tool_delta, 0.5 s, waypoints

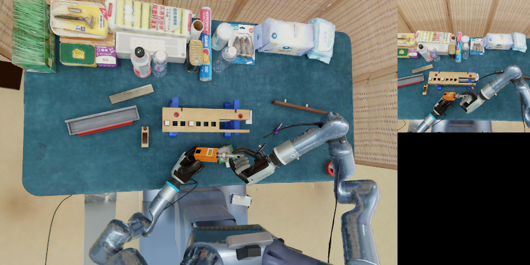R 259 739 -44, -57 65 51, -23 47 -85, 17, tips -16 99 111, -35 114 138, -40 78 98, -55 78 85, -68 79 71. L 163 802 -52, 40 -81 42, 34 56 76, 35, tips -6 96 119, 12 124 148, 17 79 86, 33 80 75, 51 81 70. Camera 948, 20 98 4, 98 -20 0

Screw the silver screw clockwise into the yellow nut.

R495503499469538573483 L500500500500500500465t500500501i500500500l500500500
